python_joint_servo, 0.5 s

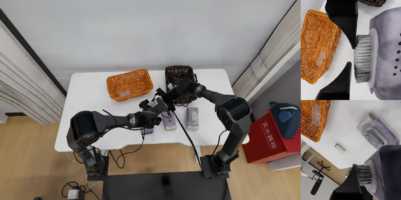R joints 26 104 -67 48 48 40, 287 -6 199, -4 61 -79, -68 -60 -42, 66. L joints -66 97 -55 52 44 -46, 254 28 197, 58 -9 -81, -68 -59 -43, 85. Camera -148 47 1014, 50 -2 -87, -1 -100 1
right.servo_j([0.447, 1.819, -1.174, 0.833, 0.846, 0.695])
right.gripper.move(0.066)
left.servo_j([-1.153, 1.686, -0.954, 0.905, 0.761, -0.807])
left.gripper.move(0.085)

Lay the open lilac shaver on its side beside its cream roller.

right.servo_j([0.446, 1.820, -1.173, 0.836, 0.848, 0.694])
right.gripper.move(0.025)
left.servo_j([-1.128, 1.703, -0.942, 0.910, 0.741, -0.809])
left.gripper.move(0.044)
